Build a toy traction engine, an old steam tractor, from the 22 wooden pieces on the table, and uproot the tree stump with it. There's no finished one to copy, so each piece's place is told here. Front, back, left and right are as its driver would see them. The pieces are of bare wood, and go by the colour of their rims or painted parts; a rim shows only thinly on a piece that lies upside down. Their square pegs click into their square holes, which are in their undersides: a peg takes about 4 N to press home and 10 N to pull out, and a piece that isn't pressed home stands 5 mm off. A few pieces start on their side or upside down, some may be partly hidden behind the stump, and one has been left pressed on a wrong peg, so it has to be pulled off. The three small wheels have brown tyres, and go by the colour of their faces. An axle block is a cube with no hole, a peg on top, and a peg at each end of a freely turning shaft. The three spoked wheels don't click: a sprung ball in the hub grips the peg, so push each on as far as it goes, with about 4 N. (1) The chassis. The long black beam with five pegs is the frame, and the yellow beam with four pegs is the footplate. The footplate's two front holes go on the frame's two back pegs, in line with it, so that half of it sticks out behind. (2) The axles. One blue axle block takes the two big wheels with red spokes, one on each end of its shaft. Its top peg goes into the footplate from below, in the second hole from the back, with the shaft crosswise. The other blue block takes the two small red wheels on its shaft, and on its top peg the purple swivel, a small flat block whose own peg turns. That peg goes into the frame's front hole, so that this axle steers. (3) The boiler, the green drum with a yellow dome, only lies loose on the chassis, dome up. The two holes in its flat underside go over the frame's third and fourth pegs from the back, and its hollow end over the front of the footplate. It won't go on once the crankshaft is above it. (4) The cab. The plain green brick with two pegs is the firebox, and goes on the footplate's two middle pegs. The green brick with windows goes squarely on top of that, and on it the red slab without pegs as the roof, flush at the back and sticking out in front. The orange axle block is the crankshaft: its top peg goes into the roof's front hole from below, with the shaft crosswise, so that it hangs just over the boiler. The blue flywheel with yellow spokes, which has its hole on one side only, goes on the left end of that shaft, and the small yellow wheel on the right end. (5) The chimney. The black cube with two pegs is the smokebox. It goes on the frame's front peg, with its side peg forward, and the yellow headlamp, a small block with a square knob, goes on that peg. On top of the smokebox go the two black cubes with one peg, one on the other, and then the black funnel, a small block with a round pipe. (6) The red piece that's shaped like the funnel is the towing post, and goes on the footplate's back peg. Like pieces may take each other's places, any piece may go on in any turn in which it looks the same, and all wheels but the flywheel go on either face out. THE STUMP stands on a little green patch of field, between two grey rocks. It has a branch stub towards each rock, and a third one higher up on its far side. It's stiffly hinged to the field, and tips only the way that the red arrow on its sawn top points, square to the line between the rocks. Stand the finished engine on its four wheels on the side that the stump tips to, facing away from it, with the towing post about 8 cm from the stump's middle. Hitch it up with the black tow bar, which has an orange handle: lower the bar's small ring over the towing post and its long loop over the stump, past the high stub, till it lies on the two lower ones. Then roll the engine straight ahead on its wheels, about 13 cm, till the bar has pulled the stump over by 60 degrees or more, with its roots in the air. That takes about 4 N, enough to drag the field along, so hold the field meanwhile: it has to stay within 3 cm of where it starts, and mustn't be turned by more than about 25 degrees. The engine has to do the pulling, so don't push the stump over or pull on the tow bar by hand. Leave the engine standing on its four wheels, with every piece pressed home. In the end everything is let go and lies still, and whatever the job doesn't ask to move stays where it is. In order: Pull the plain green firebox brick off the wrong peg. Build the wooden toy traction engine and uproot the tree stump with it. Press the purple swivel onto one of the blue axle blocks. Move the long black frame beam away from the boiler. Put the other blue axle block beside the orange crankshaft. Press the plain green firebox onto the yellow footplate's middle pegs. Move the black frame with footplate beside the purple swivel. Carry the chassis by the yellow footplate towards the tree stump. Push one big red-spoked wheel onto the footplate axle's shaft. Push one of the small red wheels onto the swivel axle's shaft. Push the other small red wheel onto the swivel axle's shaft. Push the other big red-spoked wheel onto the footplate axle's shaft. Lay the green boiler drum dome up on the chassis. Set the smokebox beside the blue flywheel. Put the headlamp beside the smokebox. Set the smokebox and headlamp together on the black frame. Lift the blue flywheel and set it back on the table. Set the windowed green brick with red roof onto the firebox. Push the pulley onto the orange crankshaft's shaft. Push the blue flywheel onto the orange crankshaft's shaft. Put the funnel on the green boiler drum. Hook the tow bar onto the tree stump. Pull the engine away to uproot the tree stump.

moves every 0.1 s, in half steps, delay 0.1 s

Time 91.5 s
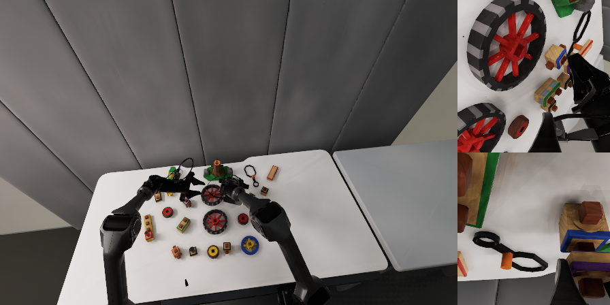C549 R505736403515581556404500526031 L465716386577558526539425553045

R502504499
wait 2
R498504501
R497510500
R497514500
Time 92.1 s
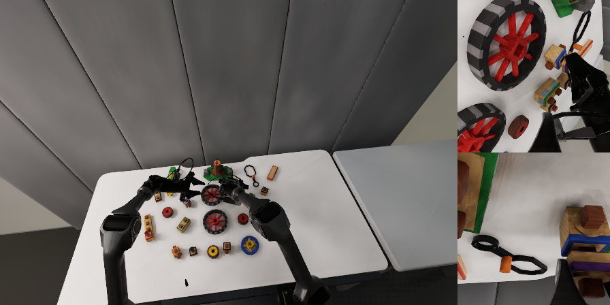C549 R505737403515582555404500526031 L465716386577558526539425553045

R497516500500502500490
R500516500
R502514499
R502514496
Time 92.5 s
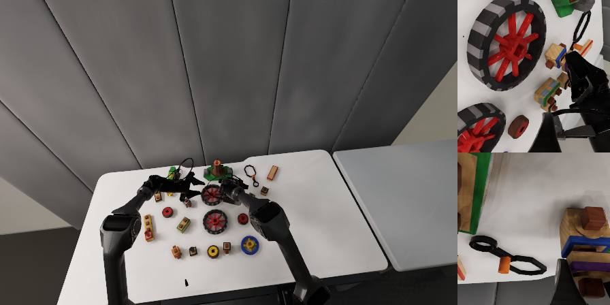C549 R505737403515582556404500527031 L465716386577558526539425553045

R502514496
R502514496
R502514496
R502512496
R502512496
R502510496
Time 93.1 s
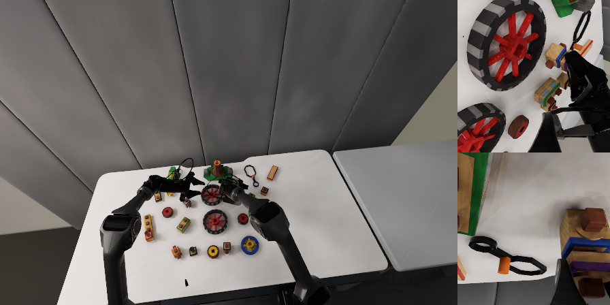C549 R505737403516581556404500527031 L465716386577558526539425553045

R502510496
R502508496
R502506496
R502504496
R502504496
R502504496
R502504496
R500504497
R500504497
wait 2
R502504499
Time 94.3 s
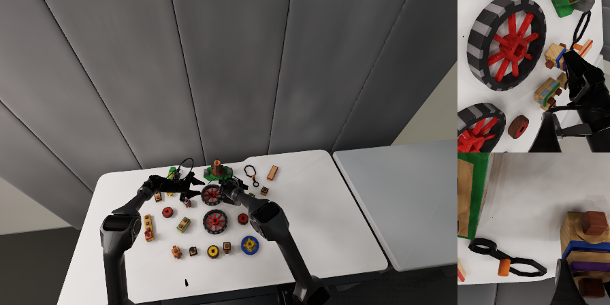C549 R505738403516581556404500527031 L465716386577558526539425553045

R502504499497502500490
R503512498494502499490
R505518497493502497490
R505516497493502497490
R503514498493502497490
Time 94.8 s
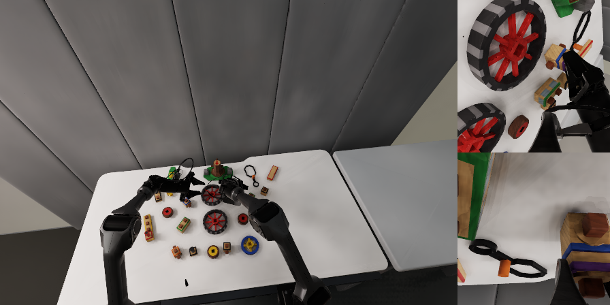C549 R505738403516582555404501527031 L465716386577558526539425553045

R502516496
R502516496
R505516497
R505516497
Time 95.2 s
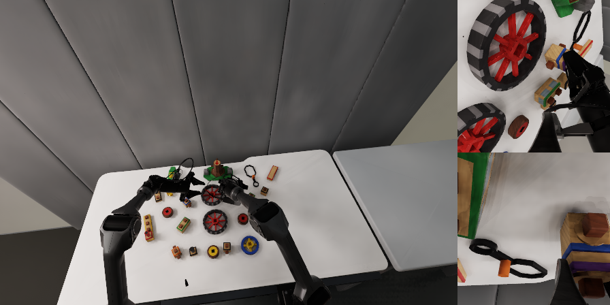C549 R505738403517582554404501527031 L465716386577558526539425553045

R502514496
R502514496
R502514496
R502514496
R502514496
R504514495
R504514495
R502484503498502501490
R501454509498502504490
R511410485500508503490
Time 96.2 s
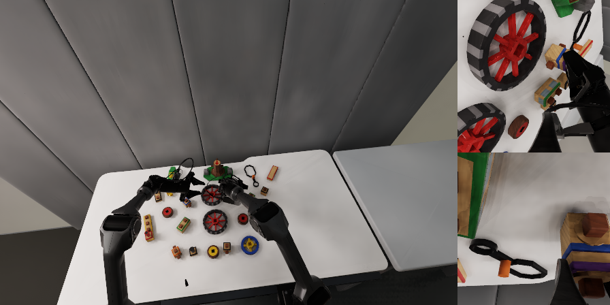C549 R505738403517583553404501528031 L465716386577558526539425553045

R521366460502514503490
R541340434508524501490
R550326418514530502490
R560350398515538507490
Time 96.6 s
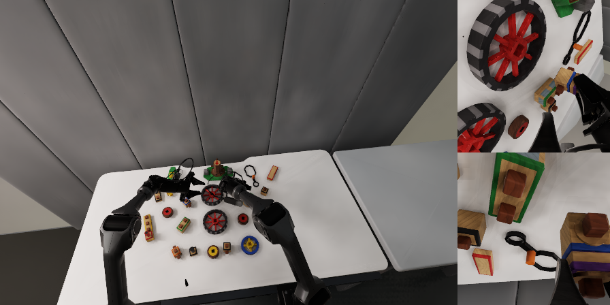C549 R510726394522585547407504536031 L465716386577558526539425553045

R571376386513542505490
R579406377514544502490
R583424372514546502490
R582448368515548504490
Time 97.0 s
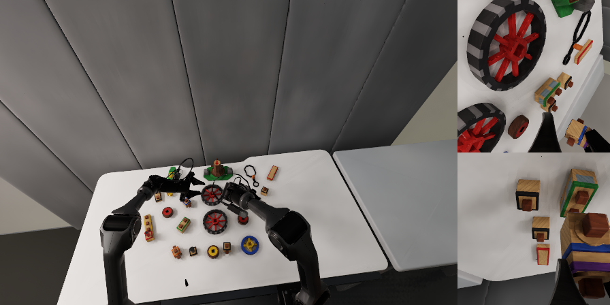C549 R521713372533585542418505557031 L465716386577558526539425553045

R582464368515548504490
R580490371515546504490
R578508375513546505490
R568536385513544505490
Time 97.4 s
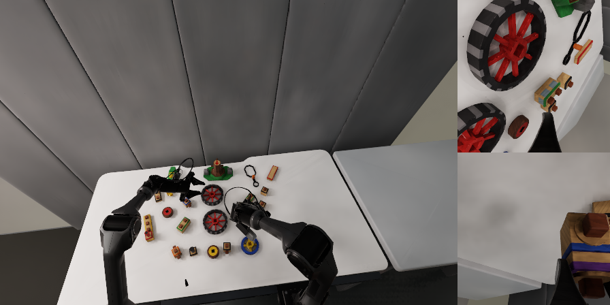C549 R535713347545583533435505576031 L465716386577558526539425553045

R559558394512540506490
R544586420510532507490
R527606444510526510490
R505586477510514510490
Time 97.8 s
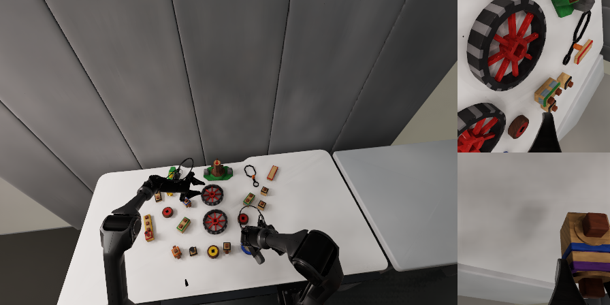C549 R548726328554581522454506589031 L465716386577558526539425553045

R491558501510504510490
R483522517509498509490
R483502522507496507490
R485492520509496506490
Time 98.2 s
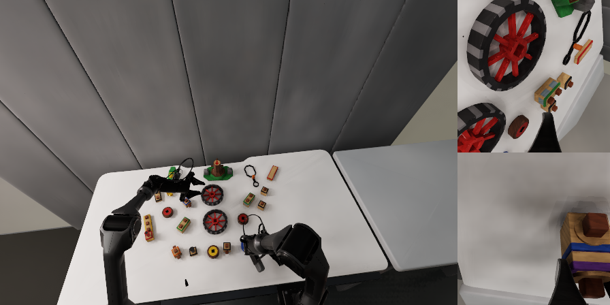C549 R549737324554582520460504591031 L465716386577558526539425553045

R485490520509496506490
R487490519508496504490
R487490519506496505490
R487490516506496505490
